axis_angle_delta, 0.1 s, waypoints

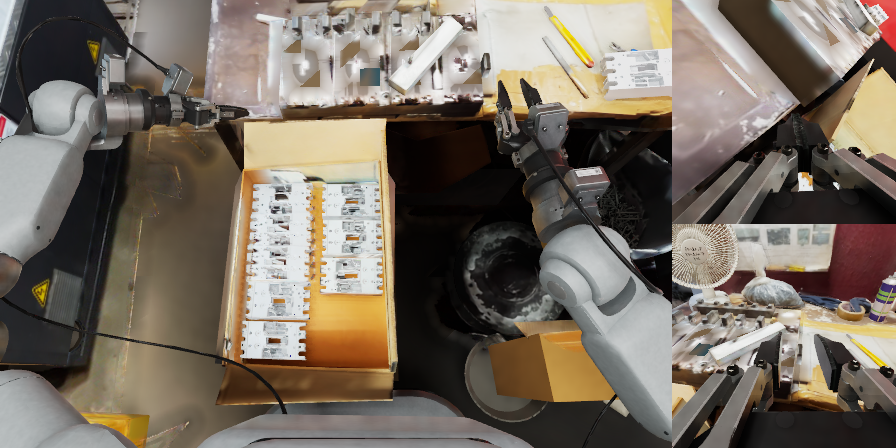R 545 -222 193, 96 11 -24, 12 -99 2, 32. L 598 221 33, 27 -79 -56, -61 -59 53, 0. Camera 134 4 846, 29 5 -96, 1 -100 -5

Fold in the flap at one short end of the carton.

right position: 0.0 0.0 0.1; rotation: 0.68 -0.72 -0.12 0.3; gripper: 0.0
left position: -1.4 -1.7 -0.9; rotation: 0.16 0.20 -0.97 0.6
